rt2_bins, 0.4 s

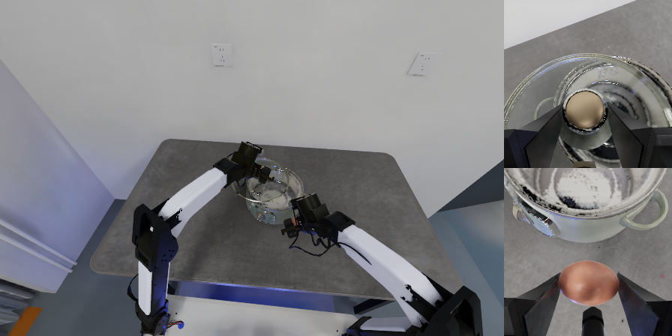R 312 -127 147, 47 16 -87, 38 -92 3, 58. L 482 22 232, 65 -36 -67, -48 -88 0, 45. Camera -60 17 828, 68 5 -73, 9 -100 2

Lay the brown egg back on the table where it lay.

0 106 122 98 130 129 125 109 128 98 116 129 128 118 144
